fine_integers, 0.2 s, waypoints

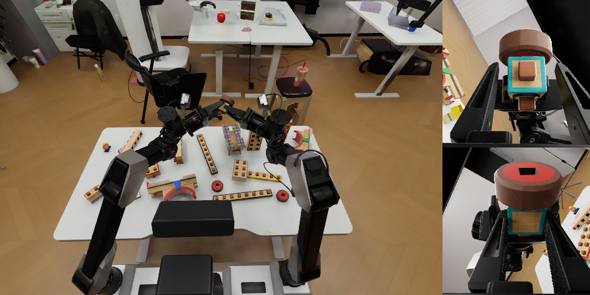R 449 -103 345, 48 86 20, 47 -6 -88, 31. L 460 -81 351, 42 -86 28, -49 4 87, 52. Camera -86 -54 804, 62 -4 -78, -4 -100 1
44932,-10341,34464,-14156,360,-8058,3092,46049,-8141,35067,13295,91,7627,5162

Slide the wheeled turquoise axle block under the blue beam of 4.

45040,-10573,34564,-14170,346,-8007,0,45133,-6101,34067,13302,13,7577,7358
